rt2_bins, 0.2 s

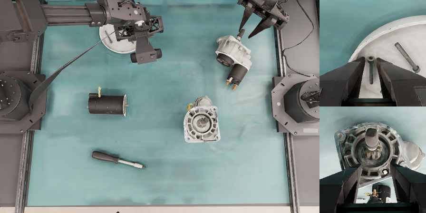R 222 -272 93, -40 35 -85, -52 -85 -10, 31. L 241 72 18, 22 5 -98, -23 97 0, 12. Camera -164 13 799, 19 -2 -98, 1 -100 2

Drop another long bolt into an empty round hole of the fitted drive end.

0 128 128 128 128 128 128 142 128 128 128 128 128 127 222
